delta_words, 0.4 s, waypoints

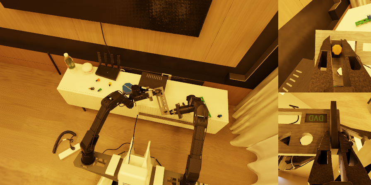R 232 1214 542, -85 52 3, 27 49 -83, 8. L 151 1121 669, 96 -5 28, 27 49 -83, 10. Camera 1320, 1 86 51, 100 -1 0

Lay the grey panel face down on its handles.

R up 1 tipaway 0 open 10 L down 1 tipaway 0 close 10
